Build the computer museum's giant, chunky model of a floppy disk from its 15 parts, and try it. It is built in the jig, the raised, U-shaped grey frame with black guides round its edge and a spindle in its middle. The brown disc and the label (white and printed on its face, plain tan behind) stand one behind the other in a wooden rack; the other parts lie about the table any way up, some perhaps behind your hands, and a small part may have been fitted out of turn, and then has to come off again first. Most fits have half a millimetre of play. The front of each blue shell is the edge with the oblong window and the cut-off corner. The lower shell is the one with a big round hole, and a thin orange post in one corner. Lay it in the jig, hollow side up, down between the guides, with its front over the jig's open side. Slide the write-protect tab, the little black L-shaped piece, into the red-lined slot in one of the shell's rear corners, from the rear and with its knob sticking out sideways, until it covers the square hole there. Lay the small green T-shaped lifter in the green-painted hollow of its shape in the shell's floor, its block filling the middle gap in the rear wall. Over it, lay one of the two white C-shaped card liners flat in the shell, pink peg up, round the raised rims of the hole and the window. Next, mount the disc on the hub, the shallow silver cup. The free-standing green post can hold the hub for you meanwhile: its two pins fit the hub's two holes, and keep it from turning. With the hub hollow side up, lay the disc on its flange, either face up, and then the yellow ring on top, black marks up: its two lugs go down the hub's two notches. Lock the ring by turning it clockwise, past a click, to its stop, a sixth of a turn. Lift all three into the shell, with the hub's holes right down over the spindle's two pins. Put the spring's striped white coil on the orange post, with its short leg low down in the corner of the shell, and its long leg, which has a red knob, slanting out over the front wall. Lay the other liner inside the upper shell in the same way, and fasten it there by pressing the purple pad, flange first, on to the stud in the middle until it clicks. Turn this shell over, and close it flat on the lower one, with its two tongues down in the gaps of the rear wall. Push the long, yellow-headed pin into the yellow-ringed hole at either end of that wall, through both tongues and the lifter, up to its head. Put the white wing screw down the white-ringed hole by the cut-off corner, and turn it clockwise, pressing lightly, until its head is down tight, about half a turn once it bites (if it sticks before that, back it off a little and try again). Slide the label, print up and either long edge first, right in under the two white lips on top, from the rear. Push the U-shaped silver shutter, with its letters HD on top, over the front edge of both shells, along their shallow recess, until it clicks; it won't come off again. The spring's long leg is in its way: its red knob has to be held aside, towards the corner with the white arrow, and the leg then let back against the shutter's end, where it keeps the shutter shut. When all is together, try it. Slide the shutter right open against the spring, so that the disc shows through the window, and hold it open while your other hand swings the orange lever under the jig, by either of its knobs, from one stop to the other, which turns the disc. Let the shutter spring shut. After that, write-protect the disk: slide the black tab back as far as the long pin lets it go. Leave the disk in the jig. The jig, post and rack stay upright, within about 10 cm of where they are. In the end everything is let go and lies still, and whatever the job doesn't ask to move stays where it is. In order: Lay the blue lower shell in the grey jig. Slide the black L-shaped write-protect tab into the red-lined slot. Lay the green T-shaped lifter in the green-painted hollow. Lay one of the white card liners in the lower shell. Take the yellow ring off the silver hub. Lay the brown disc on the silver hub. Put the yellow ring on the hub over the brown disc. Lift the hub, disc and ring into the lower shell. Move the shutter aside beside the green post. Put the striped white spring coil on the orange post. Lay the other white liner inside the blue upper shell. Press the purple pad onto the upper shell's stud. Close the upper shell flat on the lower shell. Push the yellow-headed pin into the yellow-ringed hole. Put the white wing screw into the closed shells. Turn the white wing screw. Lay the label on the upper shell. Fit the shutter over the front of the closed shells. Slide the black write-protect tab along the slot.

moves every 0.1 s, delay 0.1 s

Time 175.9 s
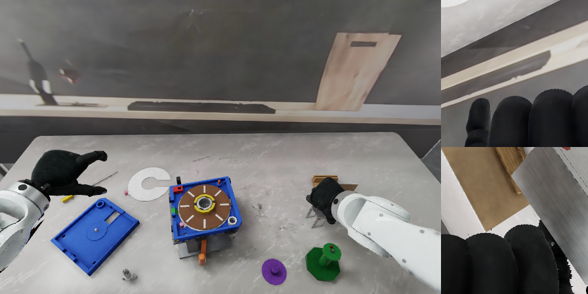C544 R578652345521598501526495404037e613578241 L416622350536585538484465592069e367557237

R516454469501464500490
R523466463501462499490
R522477462501462499490
R524495461499463499490
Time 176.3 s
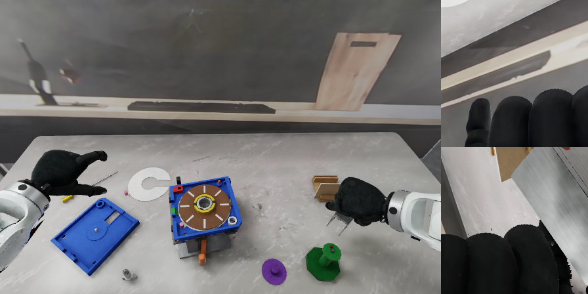C544 R583638331516598514573498432037e620557233 L416622350536585538484465592069e367557237

R526505462499463499490
R526520462499463499490
R525529464500464500490
R521543468499466501490
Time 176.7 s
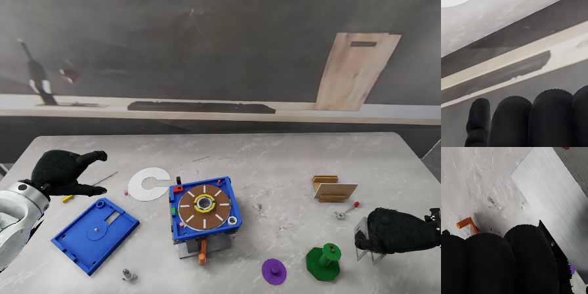C544 R592644314507598520598496482037e620557233 L416622350536585538484465592069e367557237

R520551471500466500490
R511540487501482501490
R505526500501497501490
R501511503
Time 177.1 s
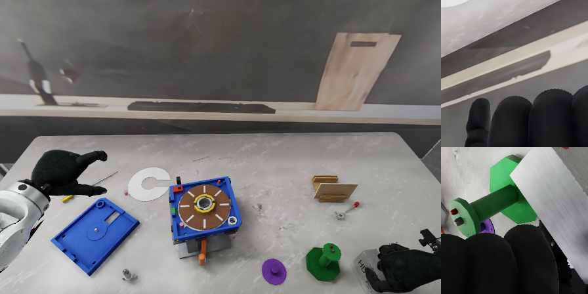C544 R597661306501598521599496512037e617571238 L416622350536585538484465592069e367557237

R500503502
R500498502
R500498502
R500498502
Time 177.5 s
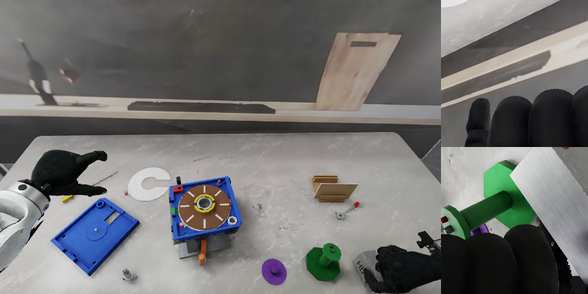C544 R597662307501598521599497511037e616573238 L416622350536585538484465592069e367557237

R499498502
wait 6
R500503500
R500506500
R501506499
R501503499
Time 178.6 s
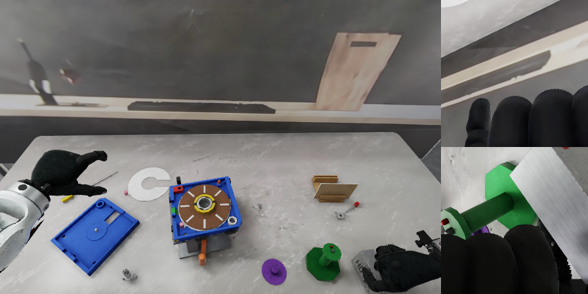C544 R596663307501598522599497512037e616574239 L416622350536585538484465592069e367557237

hold
hold
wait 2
R501501499499500500514
R501500499499500500507
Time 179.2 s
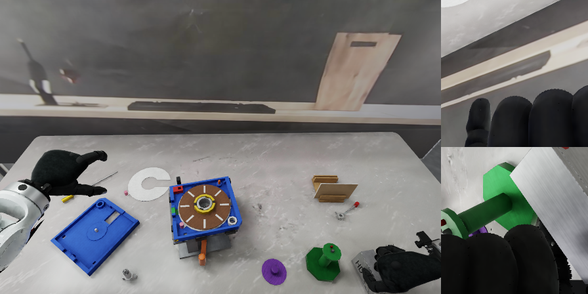C544 R597663307501598521599497512037e616574239 L416622350536585538484465592069e367557237

hold
hold
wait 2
R500499501500500500511
R500498503500500500511
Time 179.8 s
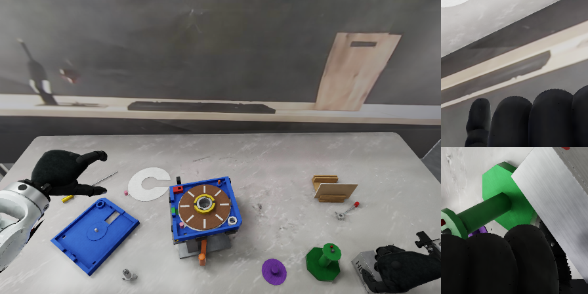C544 R597663307501598521599497512042e616574239 L416622350536585538484465592069e367557237

R500498504500500500505
R500498503
R500489502
R500480501
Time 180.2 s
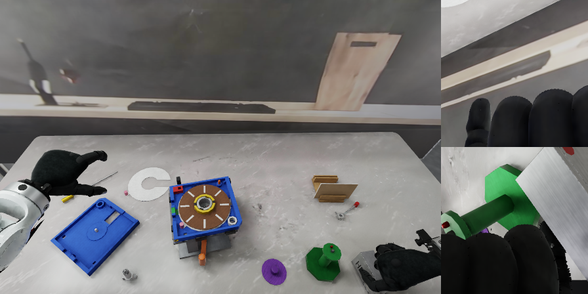C544 R597662308501598520599497511048e616573239 L416622350536585538484465592069e367557237

R499474501
R499474501
R499485500
R499495500
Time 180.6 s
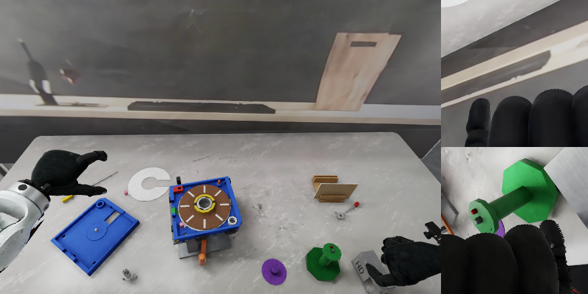C544 R597653308501598521599497511048e618568237 L416622350536585538484465592069e367557237

hold
hold
hold
R495502527504506499484
R492504554508512497484
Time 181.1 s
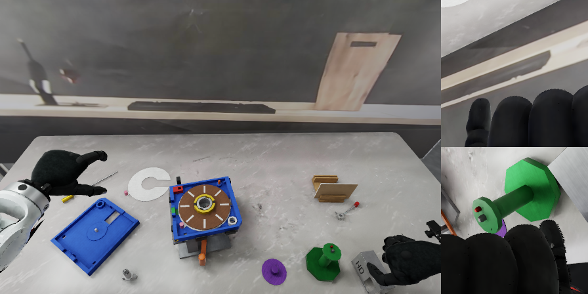C544 R597653311503598522600495508041e617570239 L416622350536585538484465592069e367557237

R489504568509516498494
R489504569509518500500
R492508567508523502500
R497512565506529504500
